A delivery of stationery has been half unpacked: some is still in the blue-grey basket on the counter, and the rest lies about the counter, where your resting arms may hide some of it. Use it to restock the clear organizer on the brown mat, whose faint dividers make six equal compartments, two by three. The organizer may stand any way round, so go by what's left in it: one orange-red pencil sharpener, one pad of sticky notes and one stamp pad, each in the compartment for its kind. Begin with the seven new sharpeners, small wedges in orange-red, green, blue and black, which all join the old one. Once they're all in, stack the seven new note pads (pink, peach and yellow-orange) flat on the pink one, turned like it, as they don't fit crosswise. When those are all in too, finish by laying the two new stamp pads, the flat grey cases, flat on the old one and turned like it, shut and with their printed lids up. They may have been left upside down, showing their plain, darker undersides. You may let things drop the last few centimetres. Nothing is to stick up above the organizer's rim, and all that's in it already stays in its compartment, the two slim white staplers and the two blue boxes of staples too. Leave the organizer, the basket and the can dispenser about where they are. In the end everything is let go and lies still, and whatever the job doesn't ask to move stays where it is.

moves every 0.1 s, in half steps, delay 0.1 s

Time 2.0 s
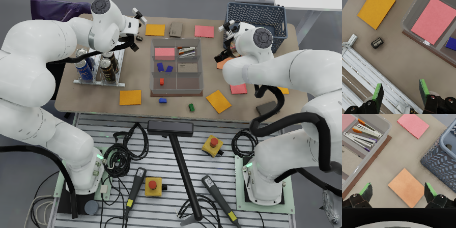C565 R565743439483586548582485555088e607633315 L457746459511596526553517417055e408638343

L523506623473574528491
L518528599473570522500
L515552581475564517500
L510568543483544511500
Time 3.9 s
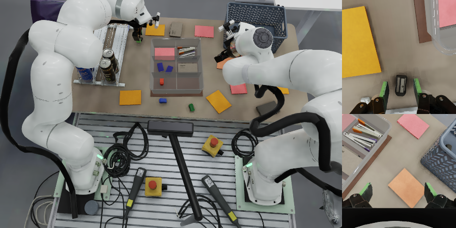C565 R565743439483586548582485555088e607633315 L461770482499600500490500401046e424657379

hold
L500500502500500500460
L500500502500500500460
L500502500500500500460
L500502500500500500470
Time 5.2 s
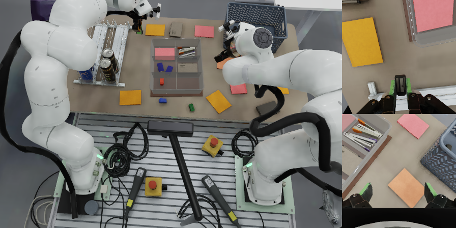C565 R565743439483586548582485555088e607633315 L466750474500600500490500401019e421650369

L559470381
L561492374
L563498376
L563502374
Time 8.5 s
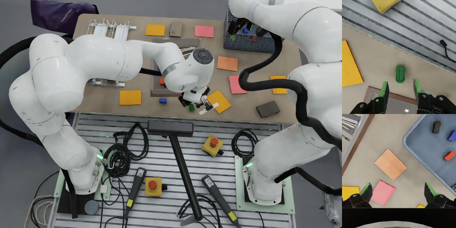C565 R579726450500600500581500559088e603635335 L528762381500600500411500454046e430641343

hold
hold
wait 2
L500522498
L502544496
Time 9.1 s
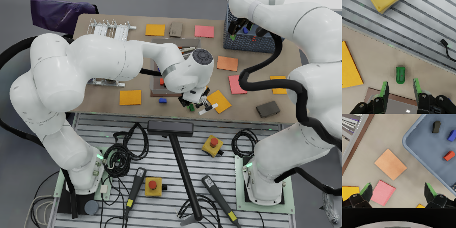C565 R579726450500600500581500559088e603635335 L528762381500600500411500455046e430641344

L504550498
L504538500
L500512502
hold
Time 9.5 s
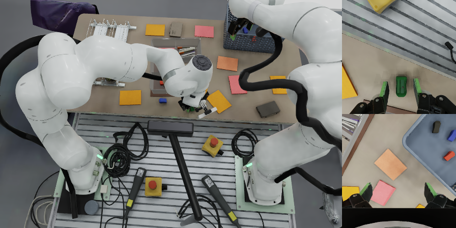C565 R579726450500600500581500559088e603635335 L528770381499600500411499455046e433643346

hold
hold
hold
L500500500500500500460
L500500500500500500460
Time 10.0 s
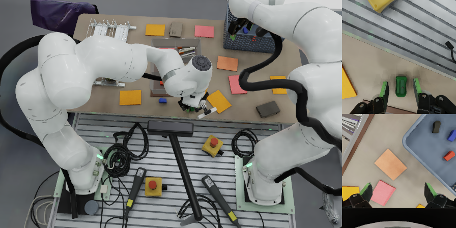C565 R579726450500600500581500559088e603635335 L528770381500600500411500455045e433643346

L500500500500500500460
L500500500500500500470
L500500500500500500480
L500500500500500500484
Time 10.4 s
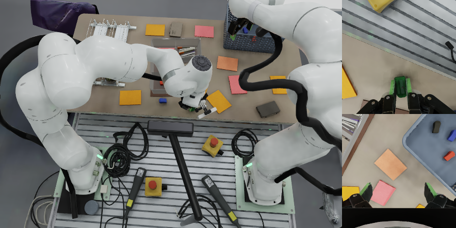C565 R579726450500600500581500559088e603635335 L528770381500600500411500455019e433643346

L500500500500500500484
L498460500500500500484
L496420502
L471388518
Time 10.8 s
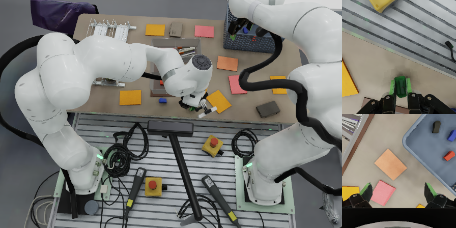C565 R579726450500600500581500559088e603635335 L528763381500600501411501454019e430641343

L448392533
L417434559
L404464567
L396496570
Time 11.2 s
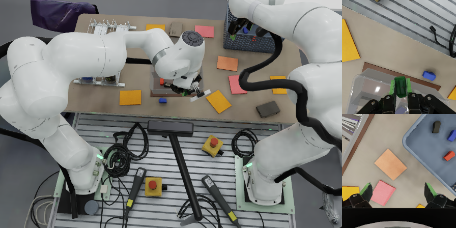C565 R579726450500600500581500559088e603635335 L513747392499600501411500454019e419637336

L400506570
L413530561
L427550552
L462558528
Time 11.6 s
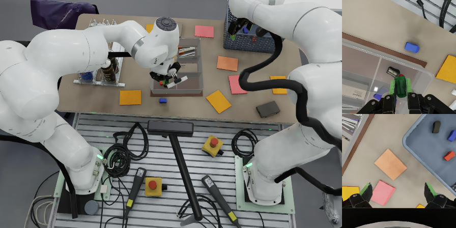C565 R579726450500600500581500559088e603635335 L494752405499600500411499454019e414636335

L487554513
L504528500
L502510500
hold
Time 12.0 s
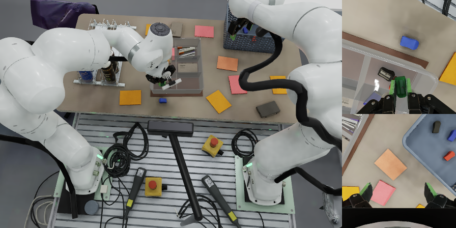C565 R579726450500600500581500559088e603635335 L492759407500600500411500455019e415636338

hold
hold
hold
hold
L500500500500500500539
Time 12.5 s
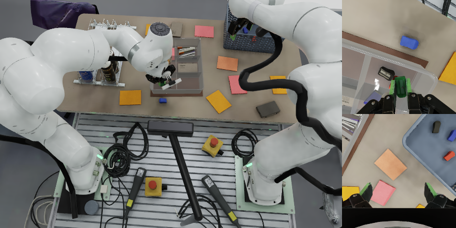C565 R579726450500600500581500559088e603635335 L492758407500600500411500455019e415636337

L500500500500500500539
L501468486504506500539
L502434472508512502530
L506438428520530503520
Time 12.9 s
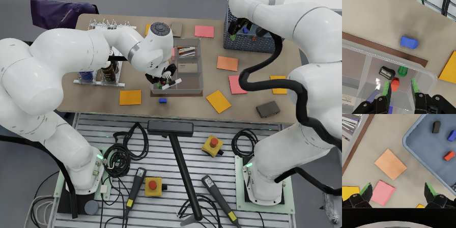C565 R579726450500600500581500559088e603635335 L493753405500600503409501459047e412636333

L506470395528544506511
L505540410526538505500
L501572450518526505500
L500578492508514504500
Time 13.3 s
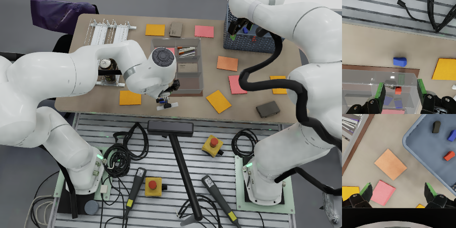C565 R579726450500600500581500559088e603635335 L493755388498598520401501485058e406635322

L506562498504506502500
L504522504
L498506502
hold
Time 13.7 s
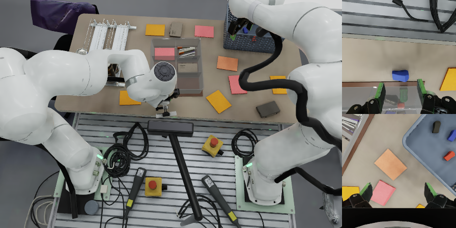C565 R579726450500600500581500559088e603635335 L494763388497598522401500487058e410635326

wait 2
L498520504
L498542508
L499548510
L502536508
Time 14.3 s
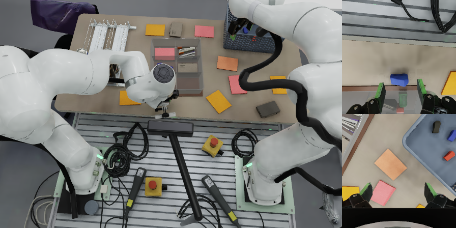C565 R579726450500600500581500559088e603635335 L494769389497598522401500487058e412635329

L502510504
hold
hold
hold
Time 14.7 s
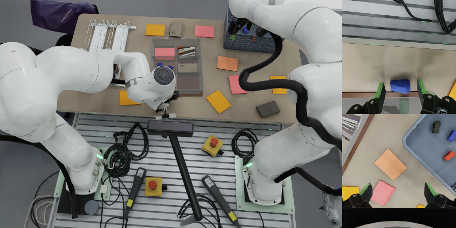C565 R579726450500600500581500559088e603635335 L494770389498597522401500487058e414635331

hold
L500502502500500498460
L500502502500500498460
L500502500500500500460
L500500498500500500460
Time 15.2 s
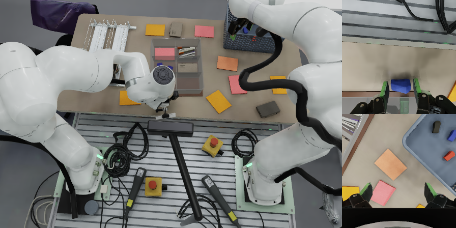C565 R579726450500600500581500559088e603635335 L494771390498598522401501487040e414635331

L500500500500500500467
L500500500500500500469
L500500500500500500469
L499454490500500500469
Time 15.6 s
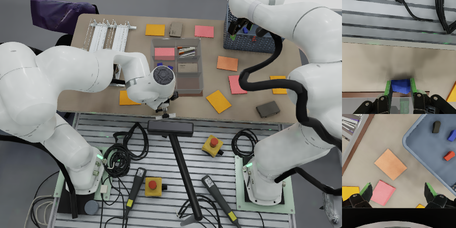C565 R579726450500600500581500559088e603635335 L494771390498597522401501487034e413635330

L501408478
L501362476
L501356480496500500490
L513430551482500499490
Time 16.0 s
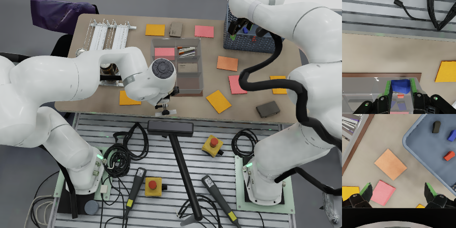C565 R579726450500600500581500559088e603635335 L494747386499597523401502487034e407635323

L522498609472500500490
L526560641470500500490
L531560620474500497490
L522542563484500497490
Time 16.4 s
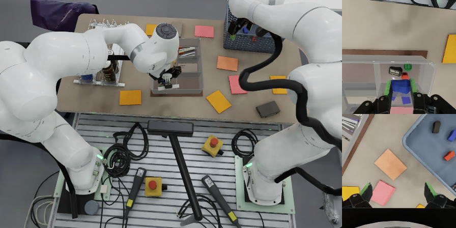C565 R579726450500600500581500559088e603635335 L499753410499600504401500486034e414636336

L508544534492500498490
L504530506
L504510500
L500494500
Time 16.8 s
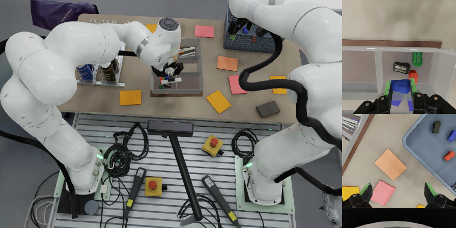C565 R579726450500600500581500559088e603635335 L500759414500600500401500486034e421638344

L500496498
hold
hold
R518508537502516500460 L500500500500500500514
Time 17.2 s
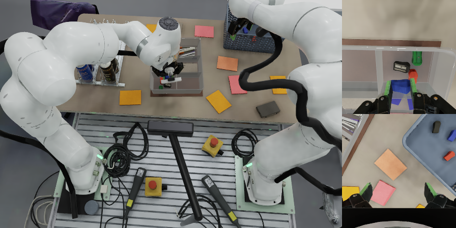C565 R579726450500600500581500559088e603636337 L500759414500600500401500486034e420638344

R538516572504534502460 L500500500500500500512
R554526607506544502460 L488458497500478500512
R554526611508548502471 L474418493498456500506
R550522611508550504480 L431400484500440500500
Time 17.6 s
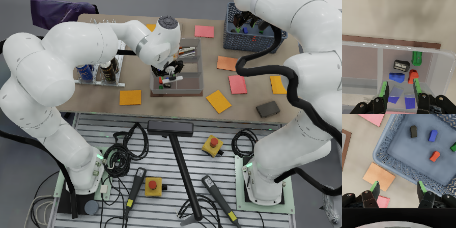C565 R588730465500600504593499536061e603639346 L498754414500600500403500475046e418638341

R554524609506550504490 L399420478500432500500
R552532603506544504500 L378454473500434500500
R543534596506540504500 L378462471500438500500
R526534565504528504500 L376466471500440500500
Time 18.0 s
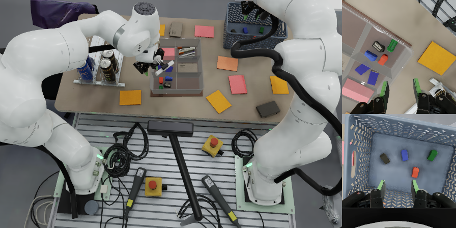C565 R599736487500599510600500502046e602647362 L478739410500600500426500433045e403635325

R518534543502516502500 L374472471500442500500
R503520518500506502500 L374472471500442500500
R500506508 L376472471500440500500
R500496500 L378472471500442500500
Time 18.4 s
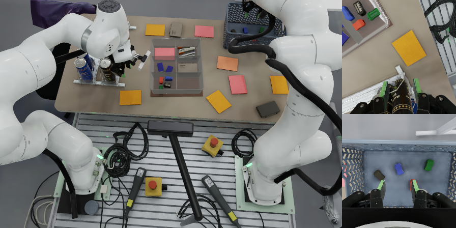C565 R602742494499599512600502492046e602653369 L452733404500600500463499407045e392639306

L376472473500444500500
L397476478502452500500
L413480481502460500500
L457494490500480502500
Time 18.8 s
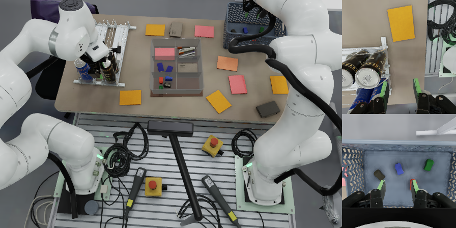C565 R602741494499599512600502492046e602653369 L427727398501600500505500400045e388646288

L486500499
L506502502
hold
hold
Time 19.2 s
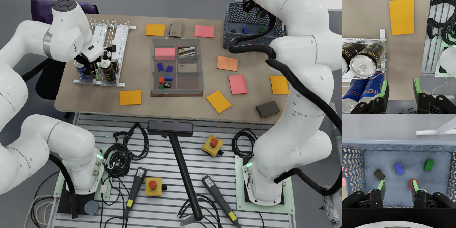C565 R602741494499599512600502492046e603653369 L426727398500600500506500400045e388647286

hold
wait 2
R500538504
R502574508
R505604514
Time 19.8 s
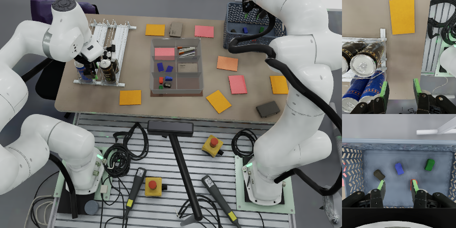C565 R602748494499599511600502492046e602655372 L425727398500600500506500400045e388647285

R503602514
R501574510
R498558508
R498536506
